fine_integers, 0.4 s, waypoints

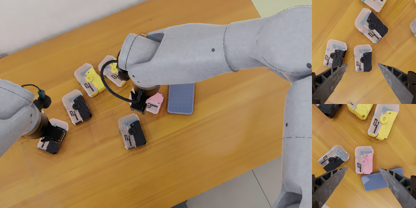R 408 -119 69, -1 0 -100, 71 -71 -1, 78. L 420 170 69, 0 0 -100, -72 -69 0, 78. Camera 143 -25 987, 24 -11 -96, -41 -91 0
40809,-11942,6933,-28970,-12048,83,7840,41957,16960,6911,28871,-12300,14,7840

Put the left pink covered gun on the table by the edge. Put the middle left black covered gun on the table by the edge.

40738,-12179,2266,-29063,-11976,-19,7840,41829,16806,2328,28979,-12068,-13,7840
